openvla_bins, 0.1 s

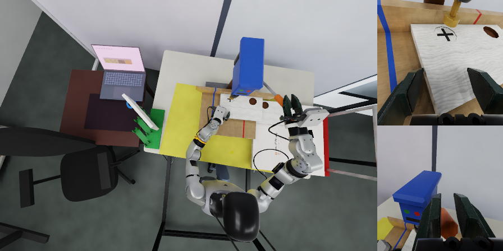R 350 -96 447, -8 -98 18, 99 -10 -7, 17. L 213 -90 783, 51 -63 58, 86 41 -31, 61. Camera 884, 0 -13 -99

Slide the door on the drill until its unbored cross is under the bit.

128 128 128 128 128 128 50 126 128 128 131 126 131 191
